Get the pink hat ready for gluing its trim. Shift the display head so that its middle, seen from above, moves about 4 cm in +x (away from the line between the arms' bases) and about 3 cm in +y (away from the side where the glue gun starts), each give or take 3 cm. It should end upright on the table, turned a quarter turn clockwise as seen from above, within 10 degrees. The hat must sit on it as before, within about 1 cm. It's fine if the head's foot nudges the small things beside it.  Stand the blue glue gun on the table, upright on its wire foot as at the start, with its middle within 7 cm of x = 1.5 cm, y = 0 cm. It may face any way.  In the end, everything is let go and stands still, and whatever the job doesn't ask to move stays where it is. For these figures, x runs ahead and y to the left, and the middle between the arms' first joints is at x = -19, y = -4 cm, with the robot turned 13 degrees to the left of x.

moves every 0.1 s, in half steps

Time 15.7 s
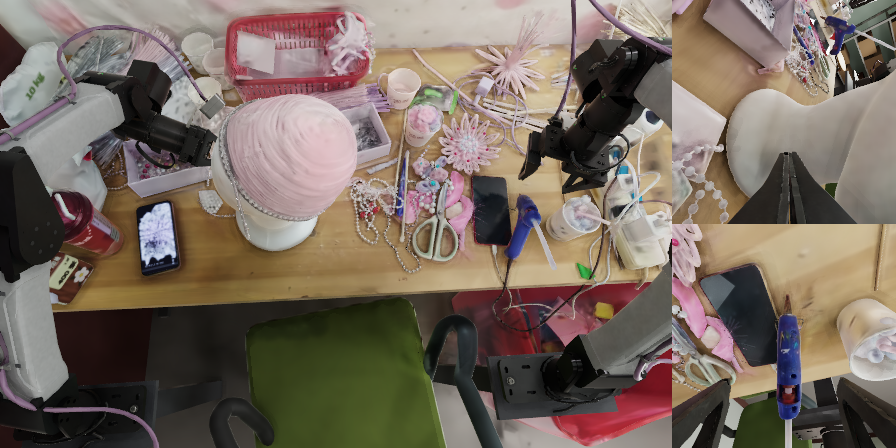C570 R594654327490598480594503466073 L458659341588545484529423444000

R490502483486498505500
R492502487488498503500
R492502487488500503500
R494504488489500504500
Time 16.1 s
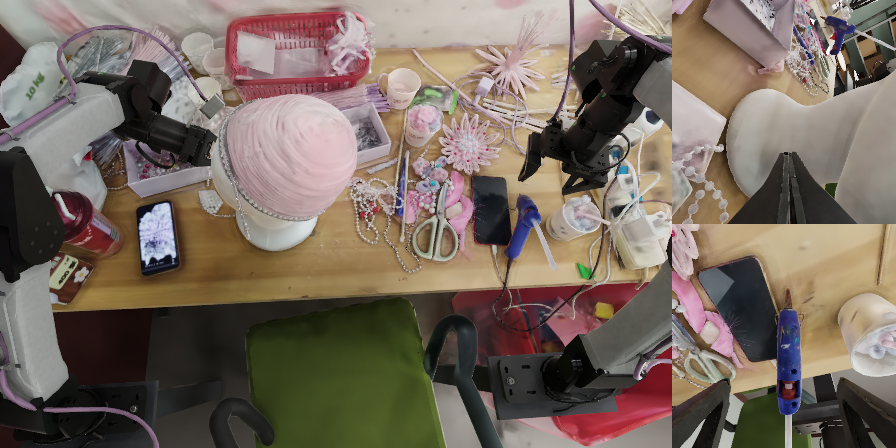C570 R594654326489597477594503466073 L458659341588545484529423444000

R494504491493500502500
R496502495
hold
hold
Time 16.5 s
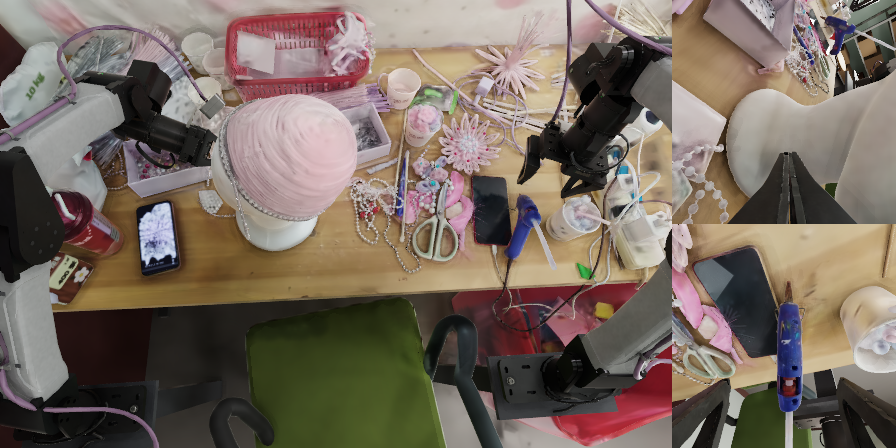C570 R593654325488596475594503466073 L458659341588545484529423444000

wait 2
R501518496486500505491
R500536490470498510491
R499554482459498514488
R502562471454498515492
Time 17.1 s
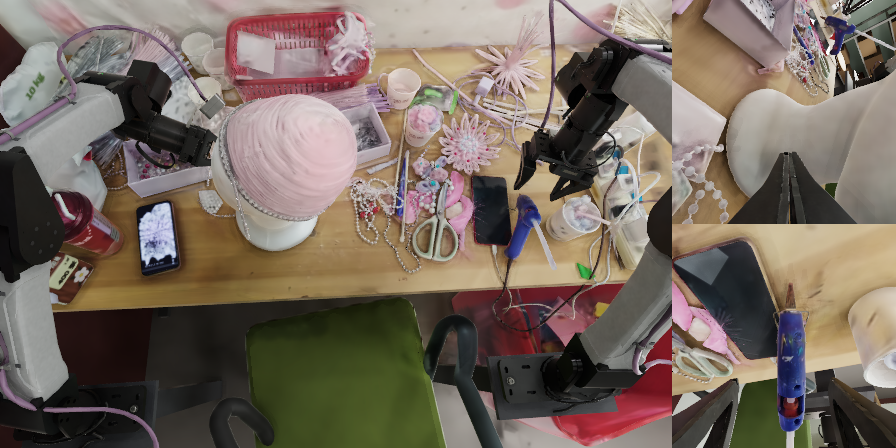C570 R593661325485591461594502467059 L458659341588545484529423444000

R498552463459498514491
R495544464468498513495
R492530467478498509500
R494522471485500506500
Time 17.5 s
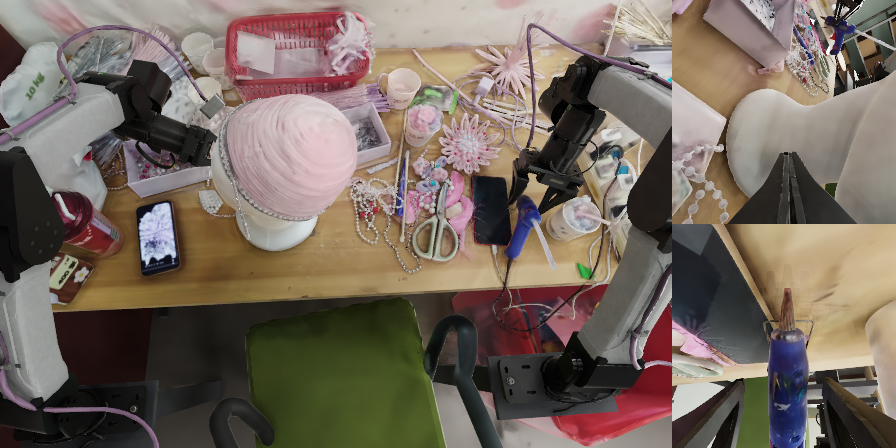C570 R593669321480583448594502467053 L458659341588545484529423444000

R496512475489500504491
R499508482493500502491
R500506487496500502495
R500506487
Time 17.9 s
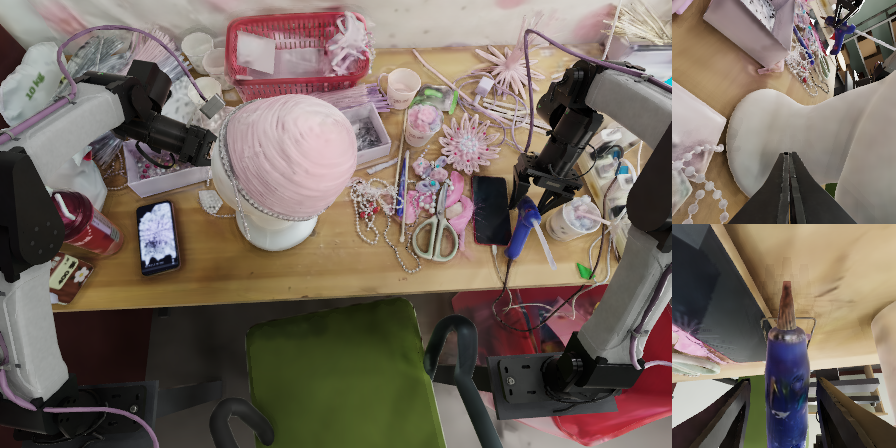C570 R592670320480582447594502467045 L458659341588545484529423444000

R501504488
R500504490
R500502493497500500465
R501500496499500502465
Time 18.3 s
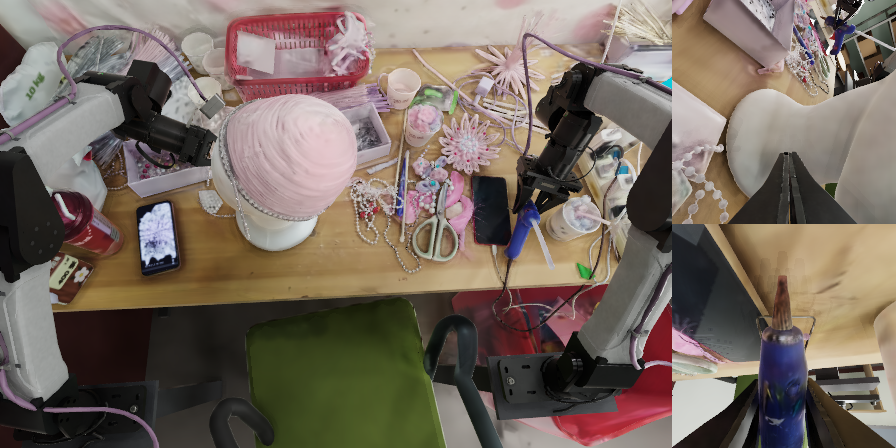C570 R592670318480581445595502467027 L458659341588545484529423444000

R501500498499502502482
R501500498500502500484
R498500499500500500484
R500500497498500499484
R501484498
R500466500
R500442500508502499490
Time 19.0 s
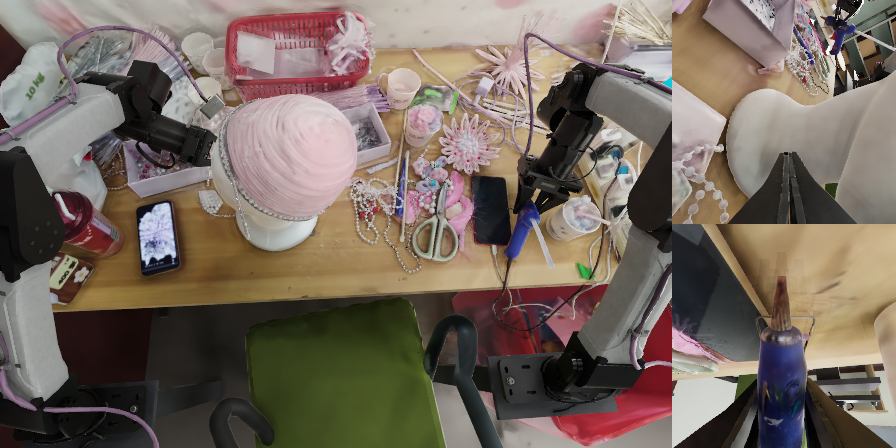C570 R592670319479581446594503467026 L458659341588545484529423444000

R500418500514502498490
R500422497514502498490
R500434493508502499490
R498456489
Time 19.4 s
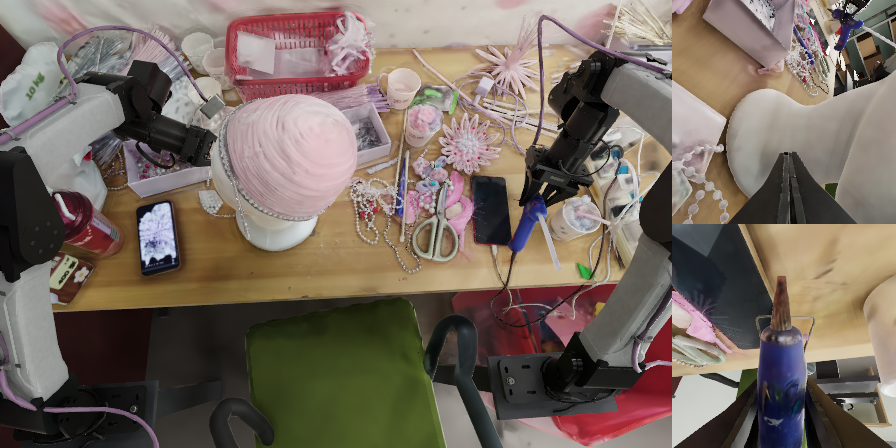C570 R592664320479585452594505467026 L458659341588545484529423444000

R498468489
R500470490
R500470490
R500470490
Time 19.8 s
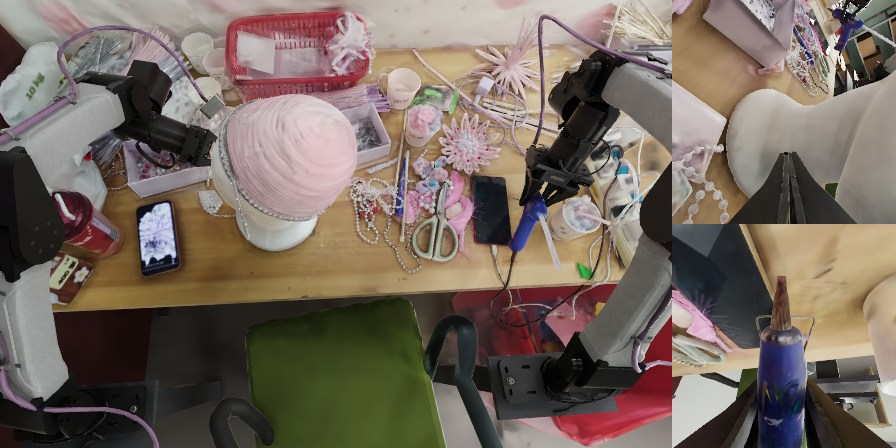C570 R592663320479585452594505467026 L458659341588545484529423444000

R498472489
R498476486
R499482482493502500490
R499488482490502500490
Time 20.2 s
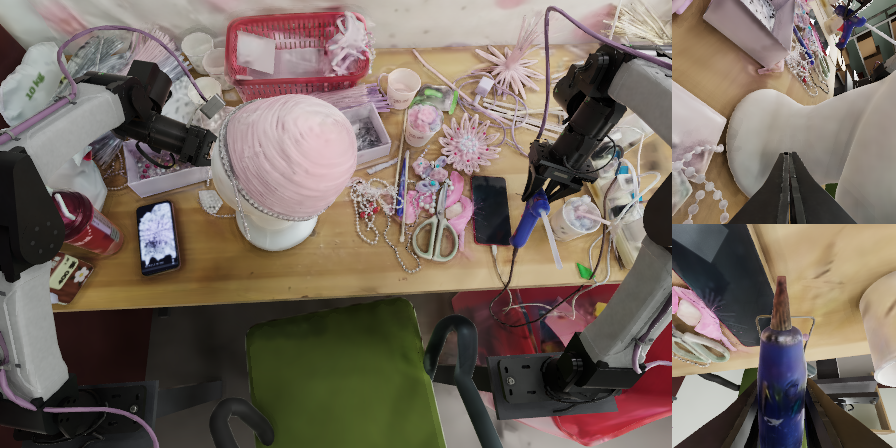C570 R592661321479587455594506467026 L458659341588545484529423444000

R498492479490502500490
R498492479490500500490
R498492479490500500490
R498492479489500502490
R498492479489500502490
R498492479489500502490
R498492479489500502490
R498492479489500502490
R498492479489500502490
R475490474489504502490
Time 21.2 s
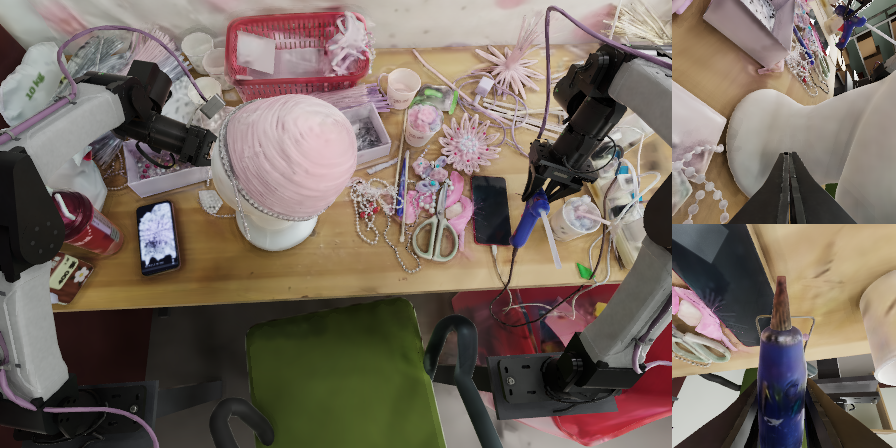C570 R592661321479587455594505466026 L458659341588545484529423444000

R454490468489510502490
R415488456489520502490
R385486456492526501490
R367488460494530501490
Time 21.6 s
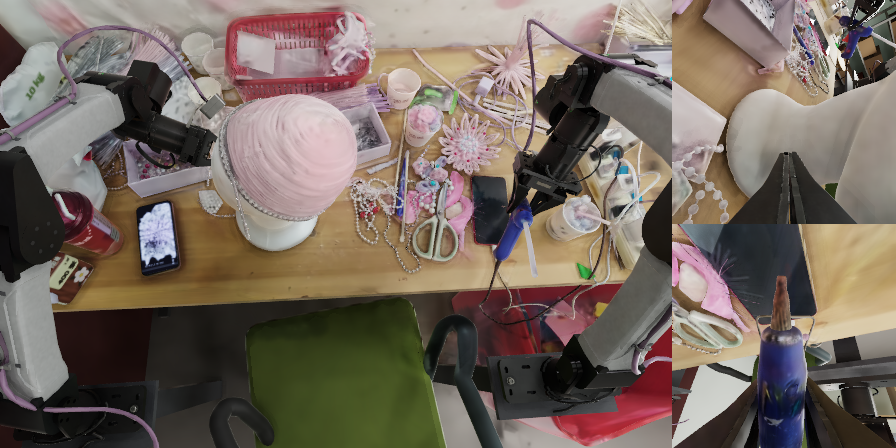C570 R581659313476583450591502459026 L458659341588545484529423444000

R364496475499536502490
R365506486503540502490
R364516498509542504490
R359524511516544505490
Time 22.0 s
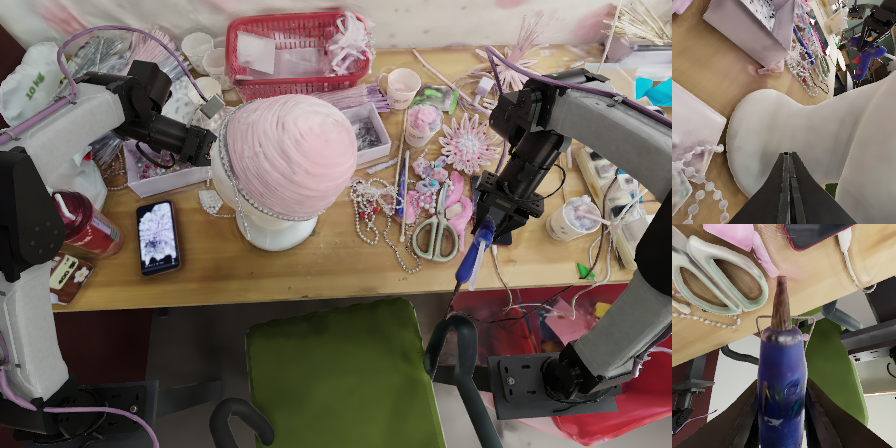C570 R562656302472579446585494447026 L458659341588545484529423444000

R350528522522544507490
R345532526523544510490
R340532530523544512490
R337536530524544515490
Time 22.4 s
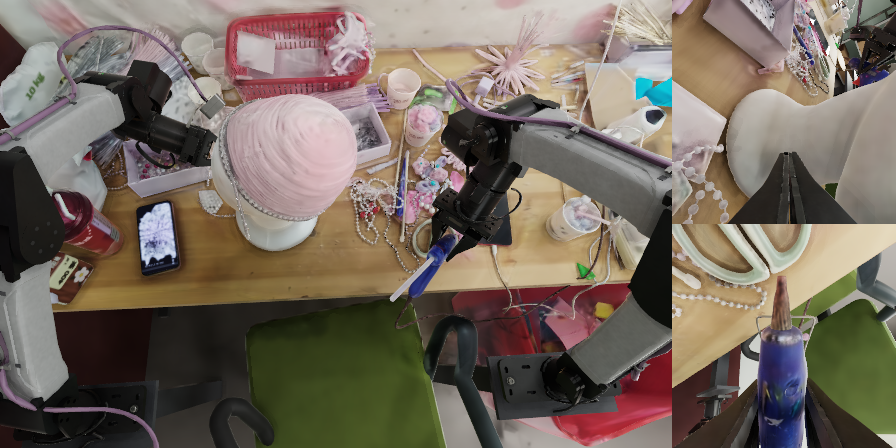C570 R544658295468580450575489435026 L458659341588545484529423444000

R333536532525544516490
R342536536526542519490
R352534541524538521490
R369530547525534524490
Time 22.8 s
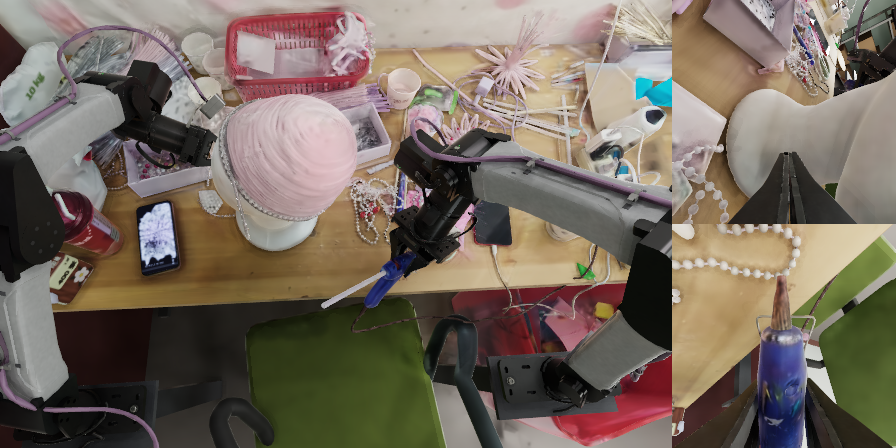C570 R528663291465583456563487424026 L458659341588545484529423444000

R383530549524528525490
R407524550524520525490
R423518552521512526490
R436514552521506526490
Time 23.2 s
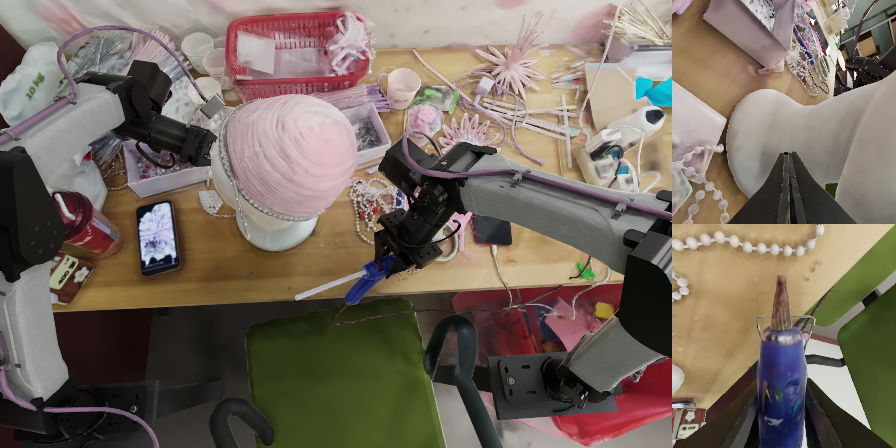C570 R522665291461583461556488418026 L458659341588545484529423444000

R441512548522502524490
R442512547522502524490
R442512547522500524490
R446510545520500523490
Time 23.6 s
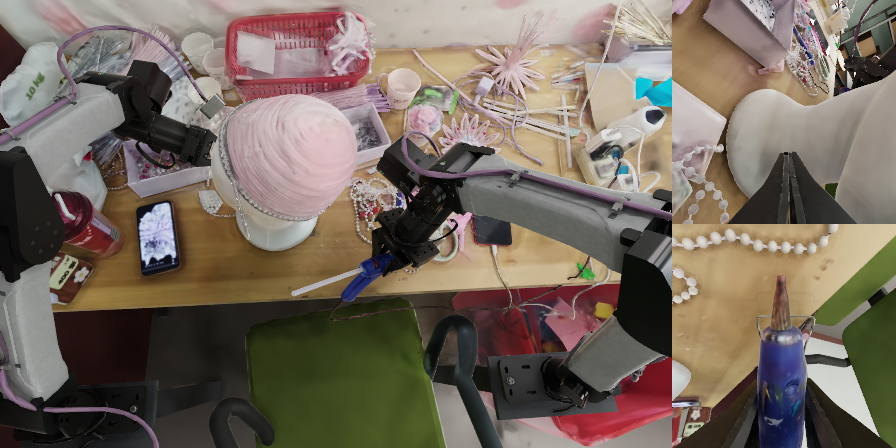C570 R521666292460583462555489417026 L458659341588545484529423444000

R452506541519498522490
R457500538519500522490
R461494536520500520490
R466494532517500518490
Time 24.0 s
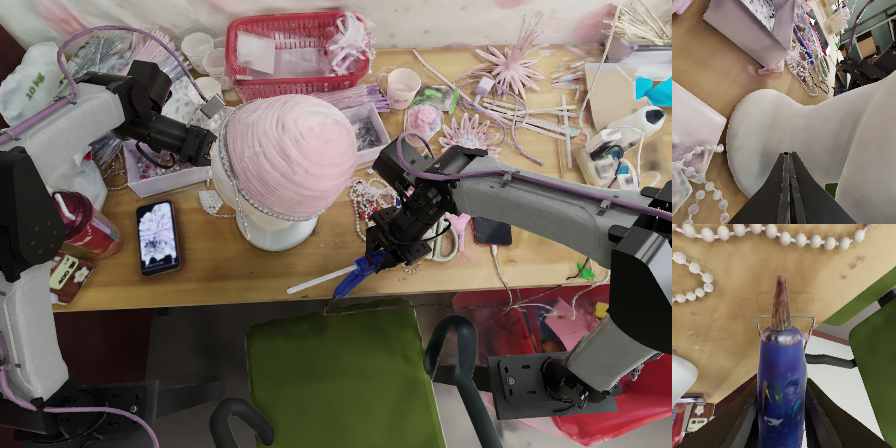C570 R518667294456583465555494417026 L458659341588545484529423444000

R475494526515500514490
R482494521512500511490
R488494516508500506490
R493496510505500504490
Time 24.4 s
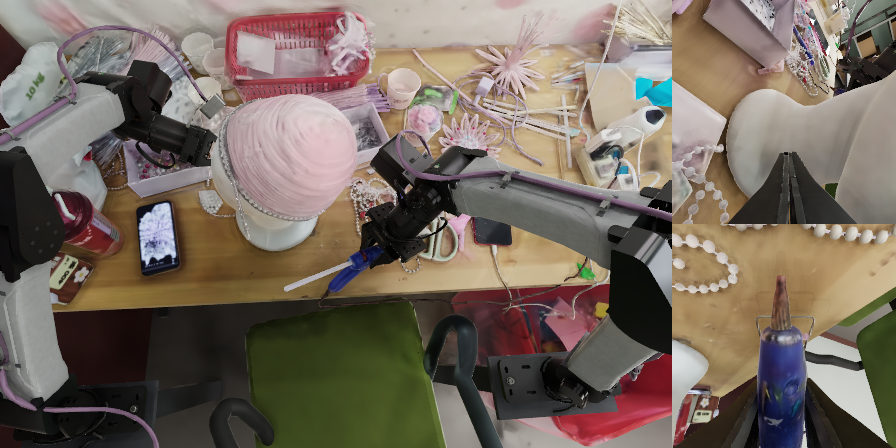C570 R516667296453582468555499417026 L458659341588545484529423444000

R496496505
R499496504
R500496503
hold
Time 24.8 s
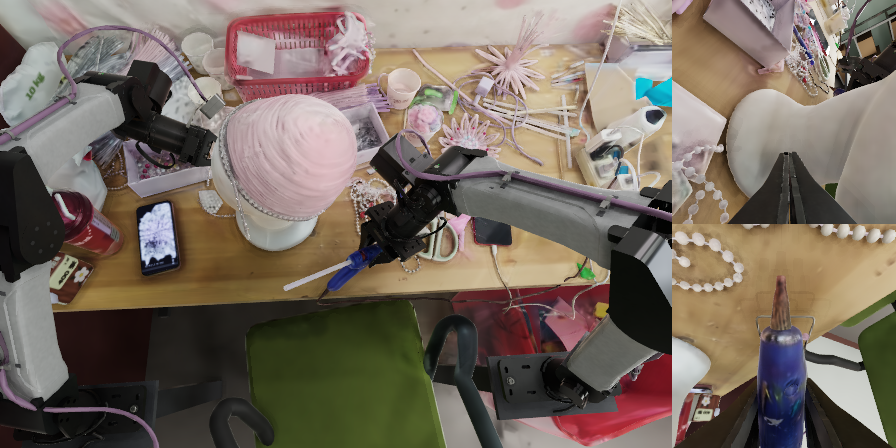C570 R515667297453582468555500417026 L458659341588545484529423444000

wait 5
R499496502
R499496502
R498504503503500502490
R498512503
R499518502
R501524498
R505528496
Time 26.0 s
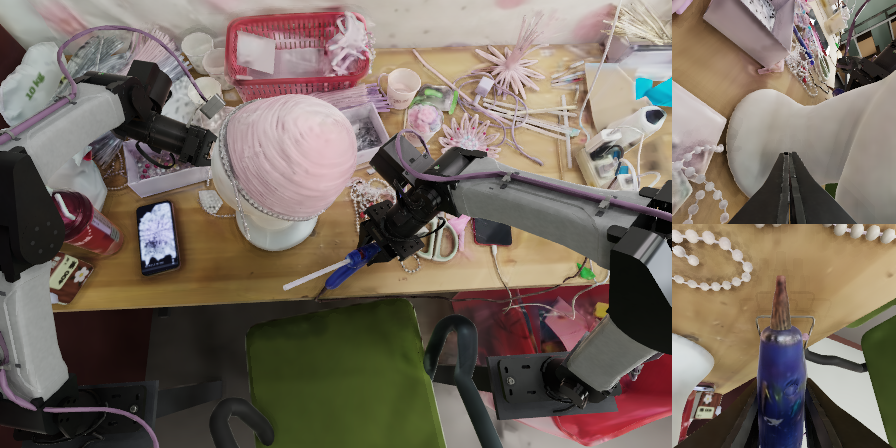C570 R515667297451582470555502417026 L458659341588545484529423444000

R506528495
R506526495
R505526494
R508524493498498496518
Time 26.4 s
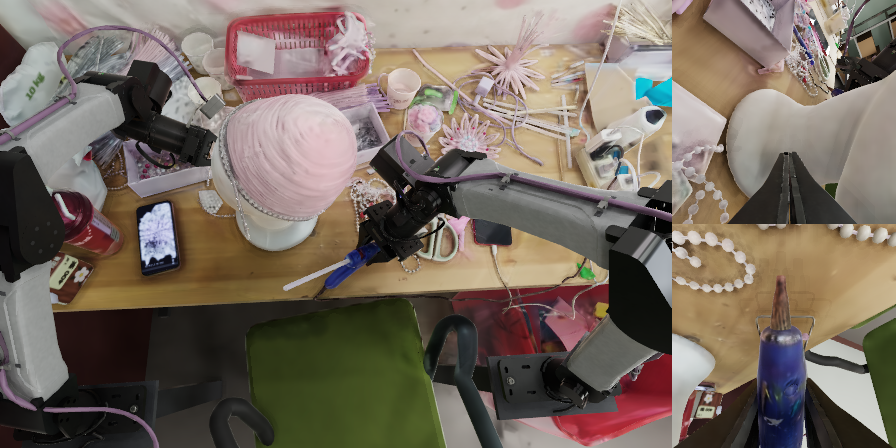C570 R514668298451582471555504417027 L458659341588545484529423444000

R508524493498498496518
R509524492496500495515
R512526491496500495500
R512524491496500495500
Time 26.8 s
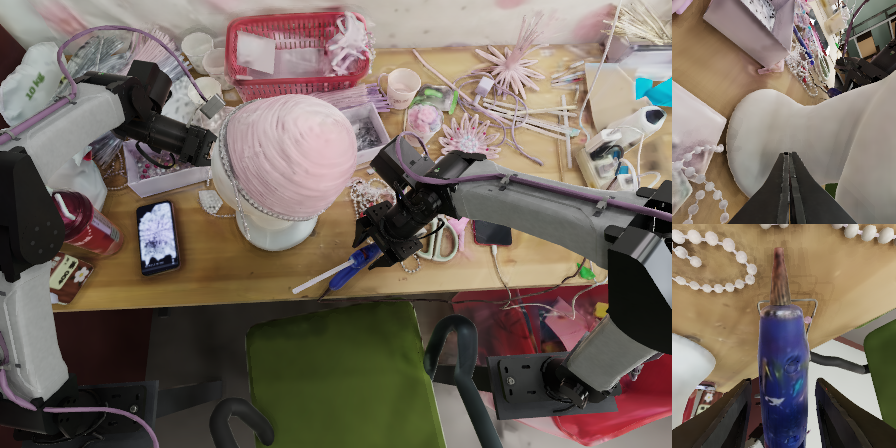C570 R514669297450582470555504417043 L458659341588545484529423444000

R510520493496500495500
R516498502
R523476510
R537444518501498498512
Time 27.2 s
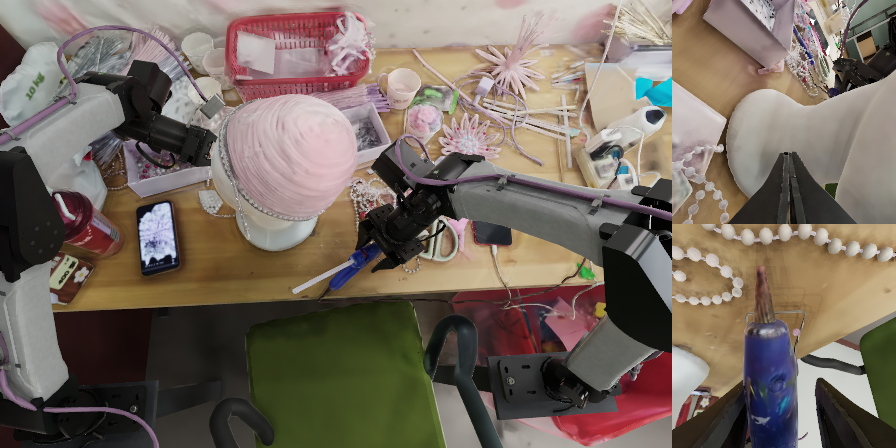C570 R516670297452582469556501417046 L458659341588545484529423444000

R549416525500500500512
R554392528503500502513
R556382522503498502507
R541410506
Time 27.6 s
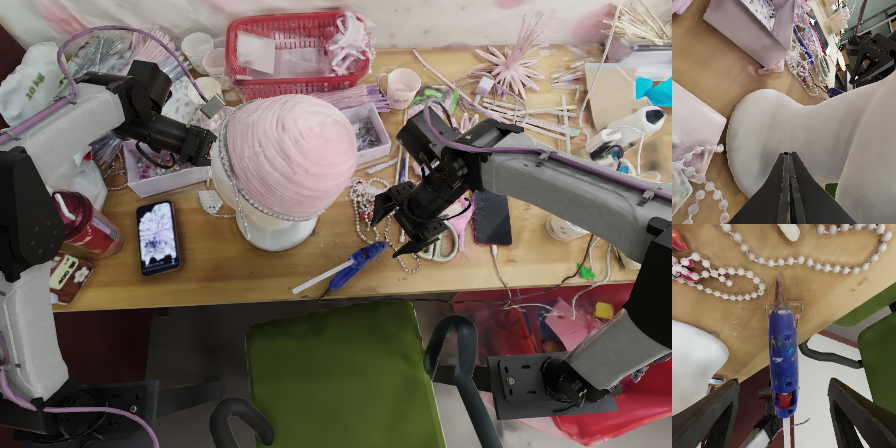C570 R523658304451582471554503416061 L458659341588545484529423444000

R528444493
R516470485
R510476487
R505476494
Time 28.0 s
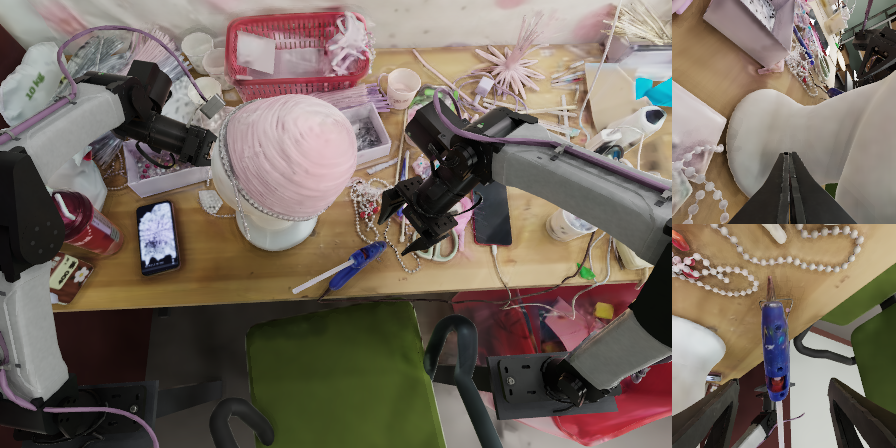C570 R526656303453582469556500417061 L458659341588545484529423444000

R502476497
R501476498
R499478502
R499486502
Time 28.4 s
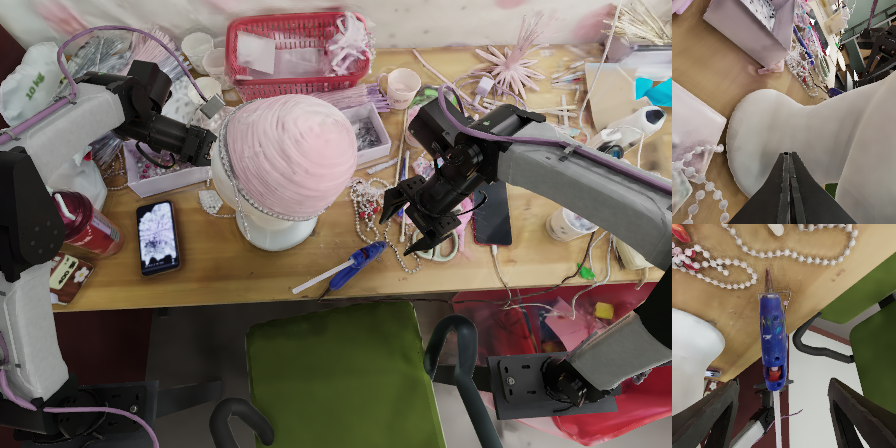C570 R526653302452582469556502417061 L458659341588545484529423444000

R499496502
hold
hold
hold
